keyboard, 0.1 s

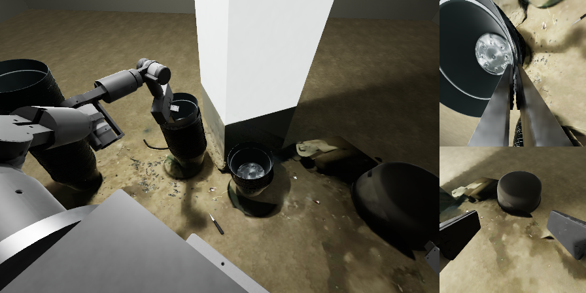R 647 652 144, 44 65 62, 79 4 -61, 86. L -224 658 723, 10 97 20, -4 21 -98, 1. Base. Head 35 50. Camera 1100, 0 76 65, 100 0 0

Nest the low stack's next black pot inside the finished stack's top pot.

L> d1 f7 x1
